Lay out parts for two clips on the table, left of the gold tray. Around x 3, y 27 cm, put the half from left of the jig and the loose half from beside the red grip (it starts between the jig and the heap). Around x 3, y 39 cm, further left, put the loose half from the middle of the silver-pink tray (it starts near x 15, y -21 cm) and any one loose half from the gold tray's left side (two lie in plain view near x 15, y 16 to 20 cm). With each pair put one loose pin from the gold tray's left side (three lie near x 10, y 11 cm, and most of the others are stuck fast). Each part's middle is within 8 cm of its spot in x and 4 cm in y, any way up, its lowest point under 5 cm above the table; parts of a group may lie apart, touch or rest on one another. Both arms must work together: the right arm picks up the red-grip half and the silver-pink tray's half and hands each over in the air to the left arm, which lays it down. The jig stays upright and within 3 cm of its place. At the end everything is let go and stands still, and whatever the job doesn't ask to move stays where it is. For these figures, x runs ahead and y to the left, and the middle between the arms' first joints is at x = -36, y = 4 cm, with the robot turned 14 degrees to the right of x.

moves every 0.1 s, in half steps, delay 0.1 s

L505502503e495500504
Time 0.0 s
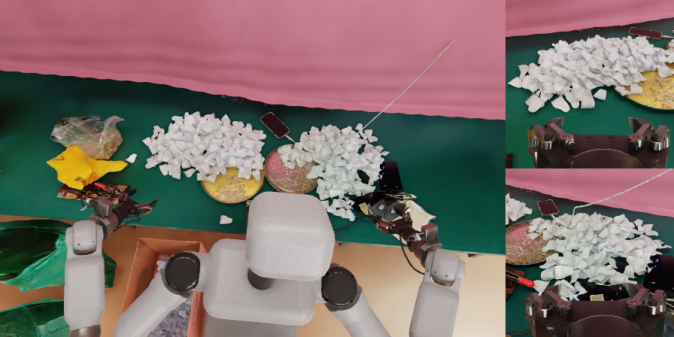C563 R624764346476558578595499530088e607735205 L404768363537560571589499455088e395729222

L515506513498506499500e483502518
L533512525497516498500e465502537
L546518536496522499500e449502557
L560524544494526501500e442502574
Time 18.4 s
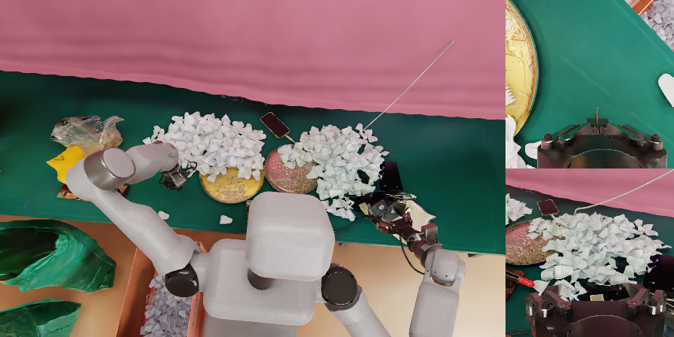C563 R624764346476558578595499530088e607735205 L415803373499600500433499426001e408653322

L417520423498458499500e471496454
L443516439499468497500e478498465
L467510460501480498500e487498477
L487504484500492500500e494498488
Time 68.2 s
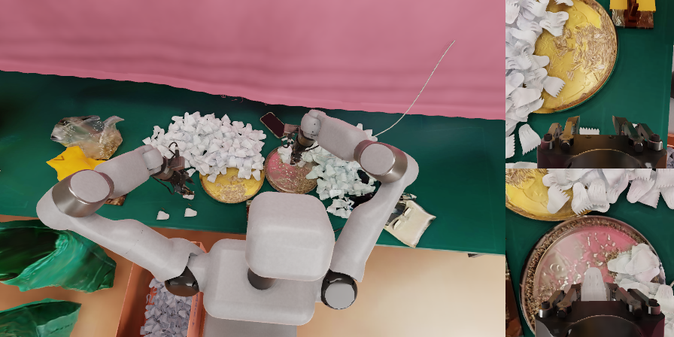C563 R546789409486599503517499599031e592666339 L448781370534594505513501401045e405648306

L546464432497494512500e568444447
L517488465498498506500e529478476
L504498491
hold
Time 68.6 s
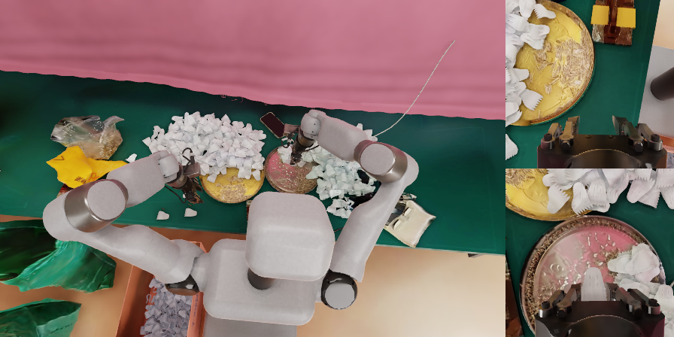C563 R546789409486599503517499599031e591666339 L453777362529596505516500401045e415638298

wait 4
R454500493500494507500e489500505
R337500461503480524500e470500516
R207494408507464543500e445498523
R292496418503472531500e460498516
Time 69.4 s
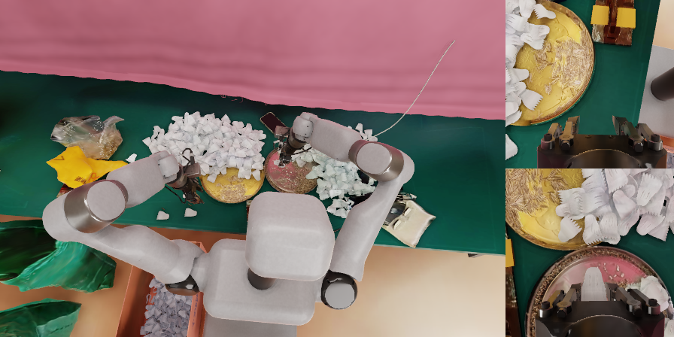C563 R510788399467594502502499600031e585666341 L453777362529596505516500401045e415638298

R286486377499474533500e456500518
R230462334499474548500e443502519
R307474350495474533500e453502516
R374478372491484523500e466502511
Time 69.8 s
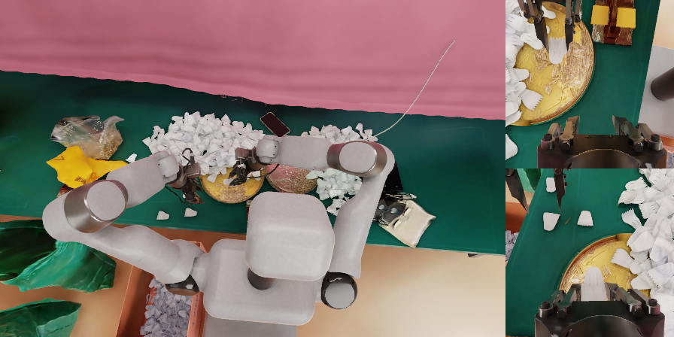C563 R472783374447584494487499599031e577666344 L453777362529596505516500401045e415638298

R394472408495494521500e472502510
R434486423495490511500e478502507
R490498486
hold
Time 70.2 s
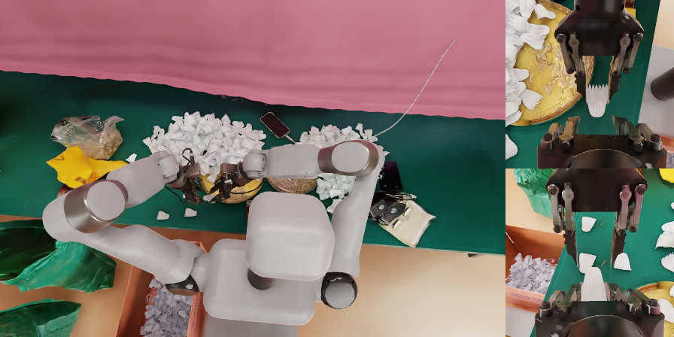C563 R459780362439579489484501599031e573666346 L453777362529596505516500401045e415638298

R499498504
R498498503
hold
hold
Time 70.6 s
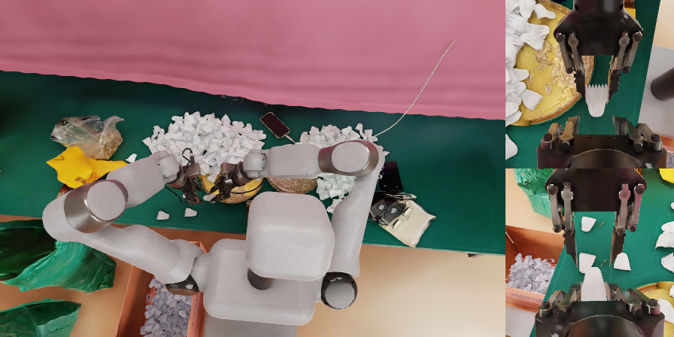C563 R459780363439579490484501599031e573666346 L453777362529596505516500401045e415638298

hold
L502502501
L506504502
L509506501
L508508498
L508508498
L508508498
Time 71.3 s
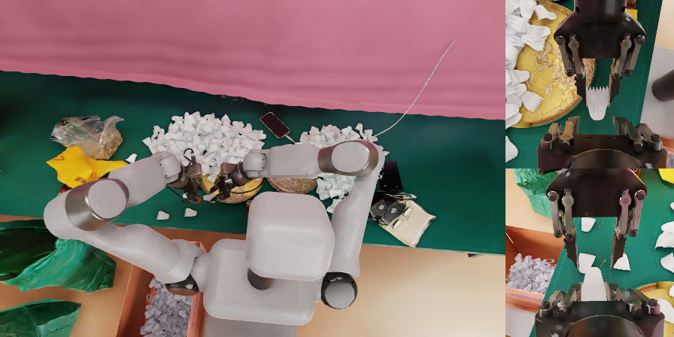C563 R459780363439579490484501599031e573666346 L455778362529596505516501401045e416639300

L508508498
L508508498
L508508498
L507506497
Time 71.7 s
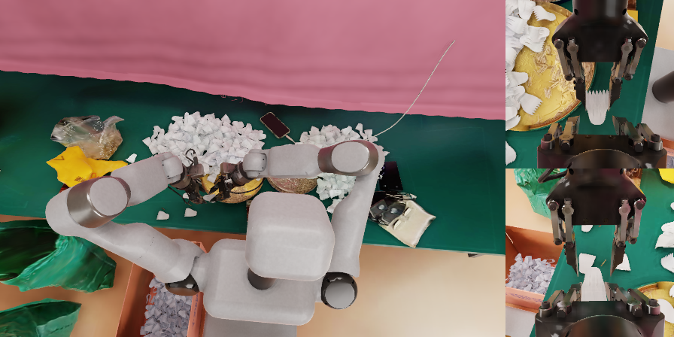C563 R459780363439579490484501599031e573666346 L456779363529596505516500401045e416639301

L504504498
hold
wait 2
L500502500500500500494
L500500500500500500494
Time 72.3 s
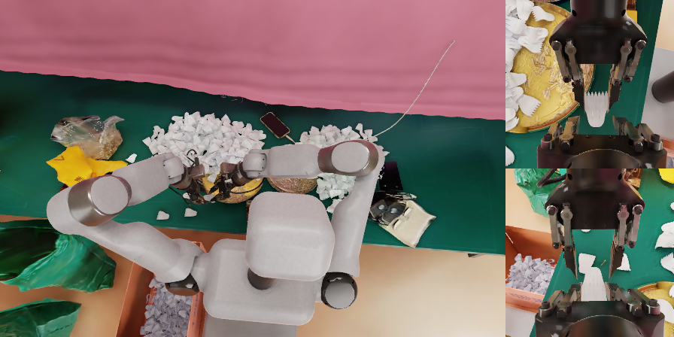C563 R459780363439579490484500599031e573666346 L457780362529596505516500401043e416639302

L501500498500500500488
L499500497500500500488
L498500499500500500488
L500500500500500500488
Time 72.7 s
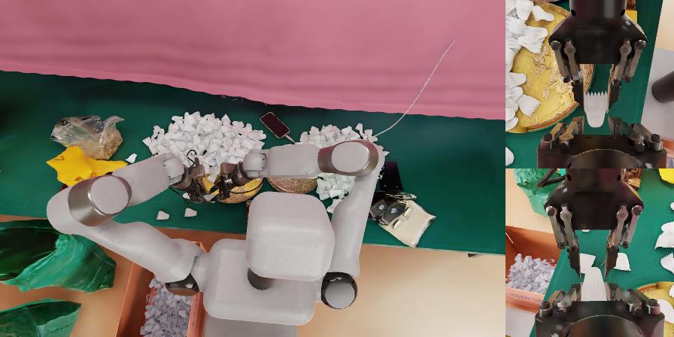C563 R459780363439579490484500599031e573666346 L457780362529596505516500401030e416639302

L500500500500500500488
L500500500500502500488
L500500500500502500488
L500500500500500500494
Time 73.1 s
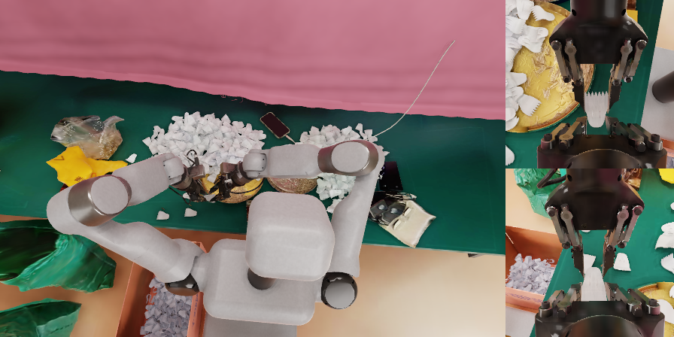C563 R459780363439579490484501599031e573666346 L457780362529596505516500401025e416639302

L500500500498500499494
L500500500498500499494
L500500500500500500504
hold
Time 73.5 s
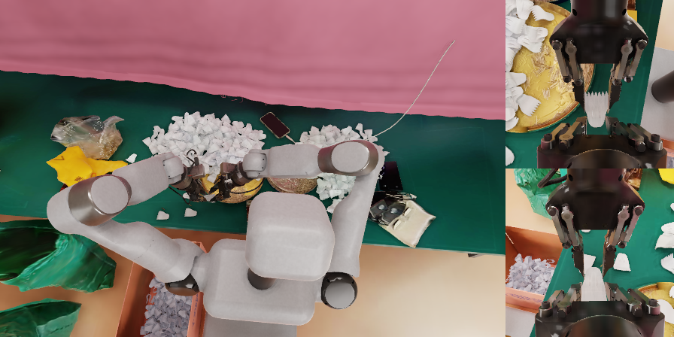C563 R459780363439579490484500599031e573666346 L457780362529596505516500401025e416639302

hold
R502500501500502500515
R502500501500502500515
R507492500500500500512e533520505
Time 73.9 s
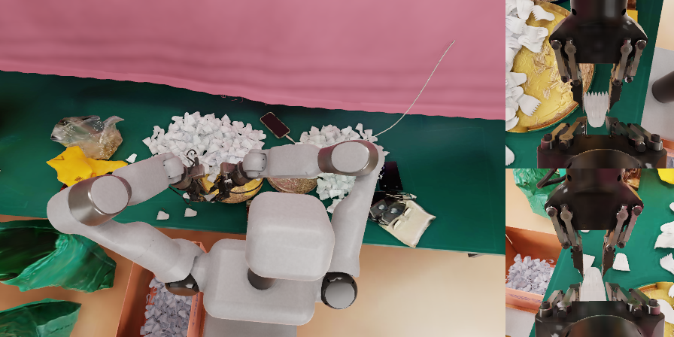C563 R459780363439579490485500599042e575667346 L457780362529596505516500401025e416639302

R513486499e543524505
R523468499
R533456498
R522468503
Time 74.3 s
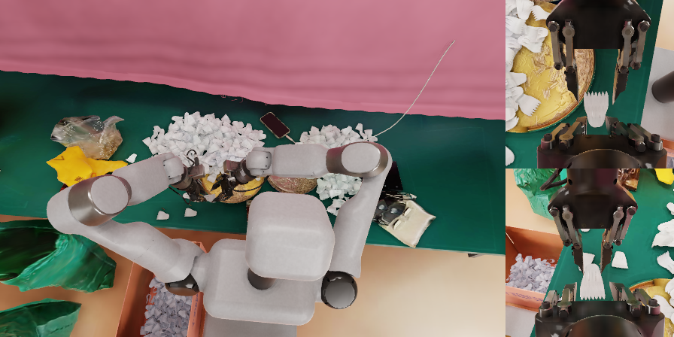C563 R463774364439579490485501599046e581668345 L457780362529596505516500401025e416639302

R507488497e515504496
R501500491e508508503
R499500494
R501500496
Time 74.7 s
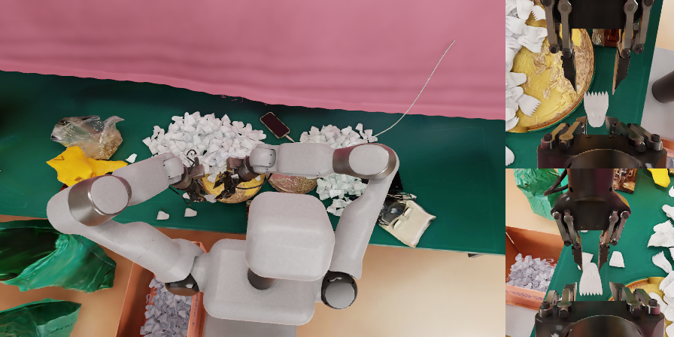C563 R464773364439579491485500599046e584667344 L457780362529596505516500401025e416639302

R501500496
R501500496
R501500496
R501500496
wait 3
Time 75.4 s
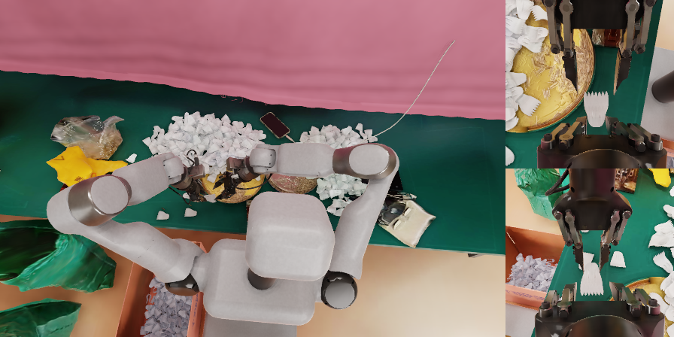C563 R464773364439579490484500599046e584667344 L457780362529596505516500401025e415640302

hold
L499498509499500497500e493504503
L490496532504502491500e474516509
L471498563507504483500e450534517
L443504580508502478500e430552525
L411518584509500477500e420568525
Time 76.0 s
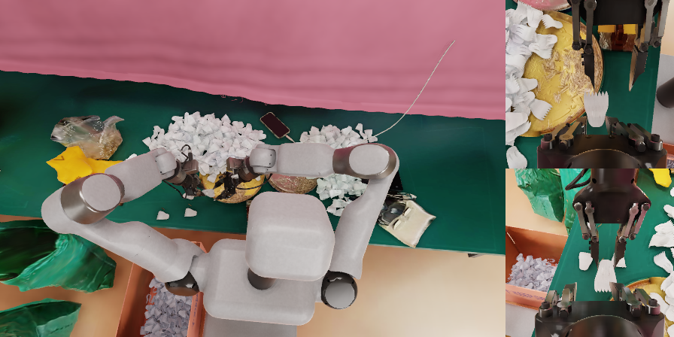C563 R464773364439579490484500599046e584667344 L450779374541591508511503401025e405648305

L376536570506500480500e414580523
L349560544503500485500e414590516
L333578514500500490500e420594511
L334590481496500495500e430590503
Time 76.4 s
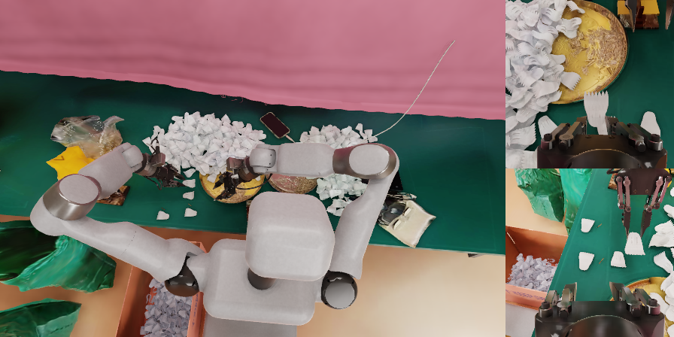C563 R464773364439579490484500599046e584667344 L425789381550586508508504400025e391661307

L351588459494502498500e445580496
L383574451493502500500e460564494
L424548465e476538496
L469520486e491516499
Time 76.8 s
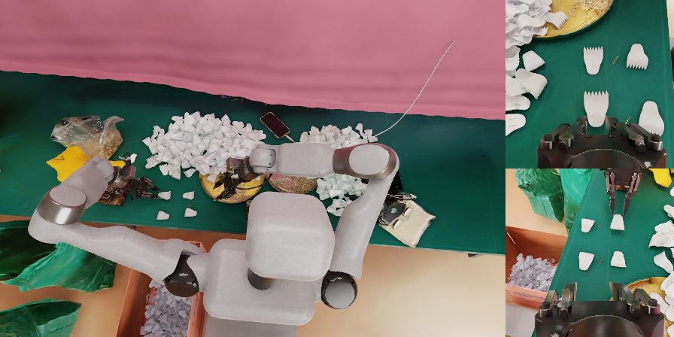C563 R464773364439579490484500599046e584667344 L402803372551586504506501400025e382674307

L492506497
hold
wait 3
L498506499
L500508500
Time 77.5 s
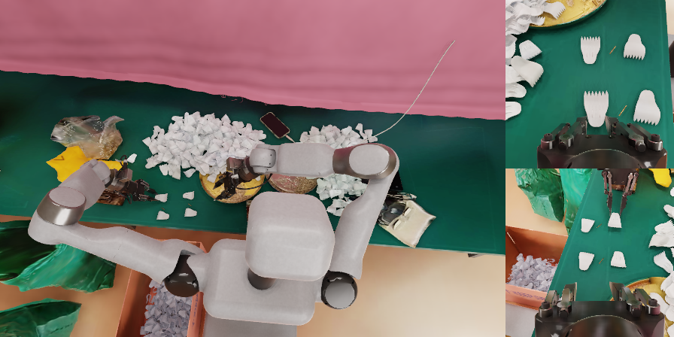C563 R464773364439579490484500599046e584667344 L401804372551586504507500400025e381676306

L500510500
L500510500e485522487
L500510500e482524483
L502506504
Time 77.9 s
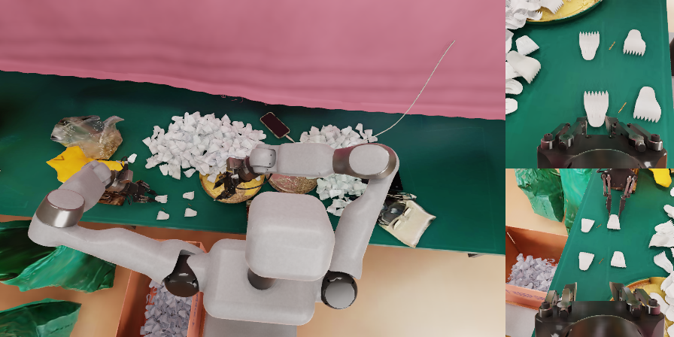C563 R464773364439579490484500599046e584667344 L401806371551586503507500400025e380678305

L501500506
hold
hold
hold
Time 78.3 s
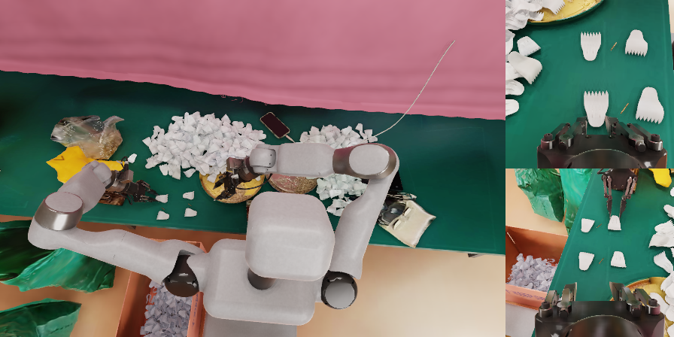C563 R464773364439579490484500599046e584667344 L401806372551586504507501400025e379679305

hold
L498500499498500499516
L498498499498500499516
L497478501500500500513
L497458501
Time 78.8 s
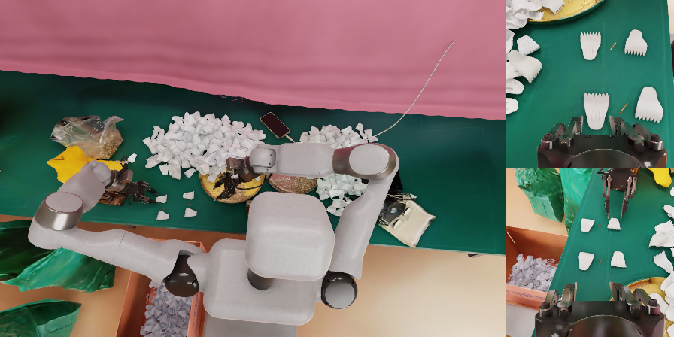C563 R464773364439579490484500599046e584667344 L401805372551586503507499400039e379678303

L483422500e510464468
L469400496e512458457
L473432504
L487476505
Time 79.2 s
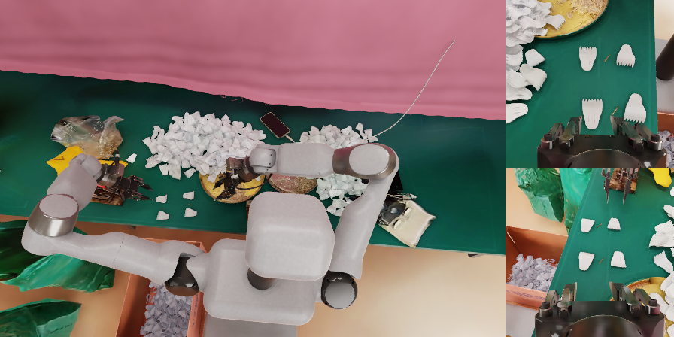C563 R464773364439579490484500599046e584667344 L397790372551586503507500400040e381673300

hold
hold
hold
hold
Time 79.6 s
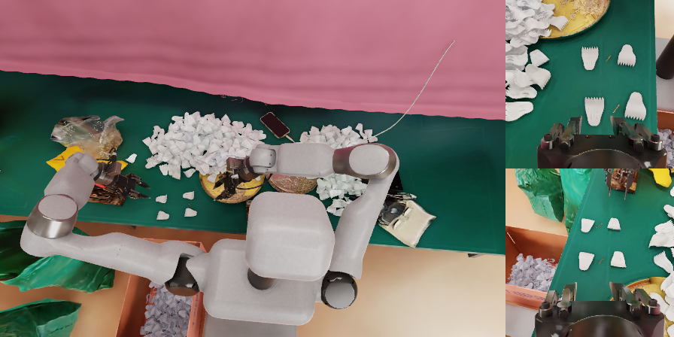C563 R464773364439579490484500599046e584667344 L396790371551586503507500400040e381672299

hold
hold
hold
hold
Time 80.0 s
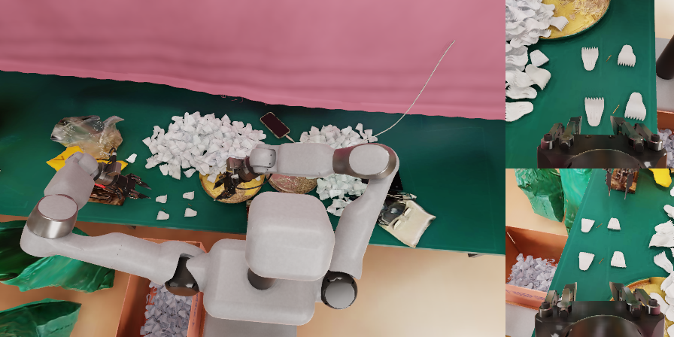C563 R464773364439579490484500599046e584667344 L396790371551586503507500400040e381672299

hold
hold
hold
hold
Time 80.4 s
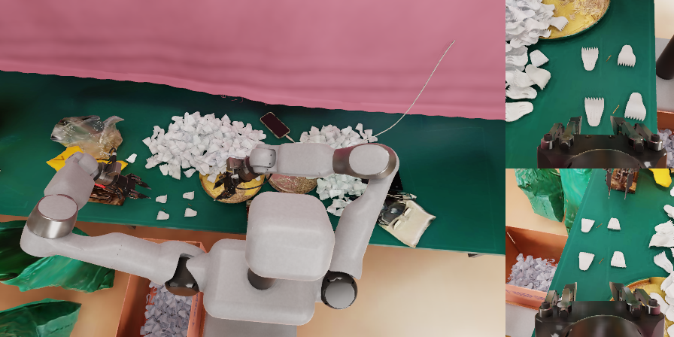C563 R464773364439579490484500599046e584667344 L396790371551586503507500400040e381672299

hold
hold
hold
hold
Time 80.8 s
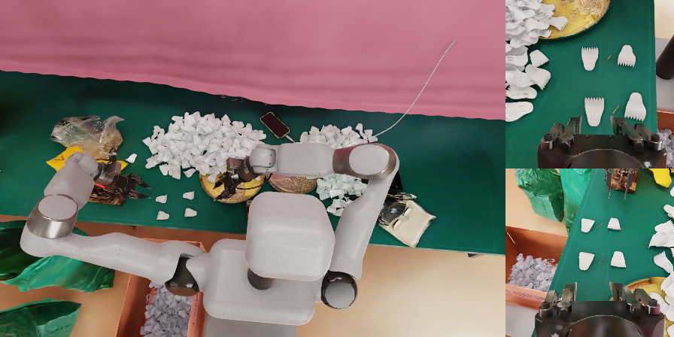C563 R464773364439579490484500599046e584667344 L396790371551586503507500400040e381672299

done
